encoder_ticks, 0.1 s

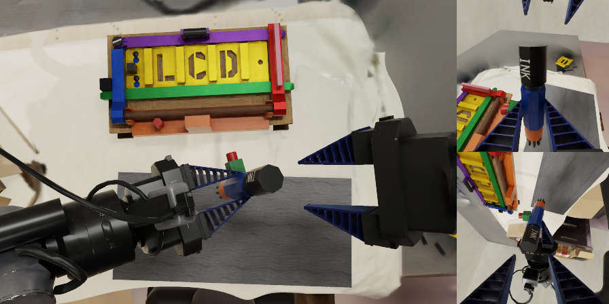R joints -46 -84 33 -120 -122 58 24, 312 -103 297, 4 68 -73, -97 -16 -20, 50. L joints -17 52 -37 -125 76 27 127, 310 -28 201, 29 -90 -31, -95 -31 0, 32. Camera 304 1 749, 10 -3 -100, 0 -100 3
1523,1095,2421,685,662,2702,2318,50,1857,2637,1623,623,2918,2358,3487,32

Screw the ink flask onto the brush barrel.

1369,1158,2479,698,748,2809,2419,50,1857,2637,1623,623,2918,2358,3487,0
